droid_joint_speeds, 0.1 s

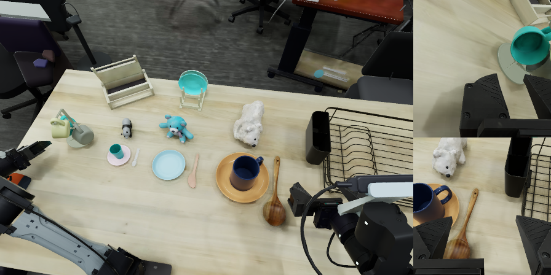R joints 17 30 34 -35 6 3, 251 -193 200, 85 16 -50, 19 -98 0, 92. L joints 71 144 112 -53 69 48, 324 652 59, 89 -27 -36, -2 -83 55, 37. Camera 11 49 758, 51 8 -86, 15 -99 0

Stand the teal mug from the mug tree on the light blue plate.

[0.00, 0.00, 0.00, 0.00, 0.00, 0.00, 0.00, -0.05, 0.09, 0.17, -0.07, -0.07, 0.00, 0.67]
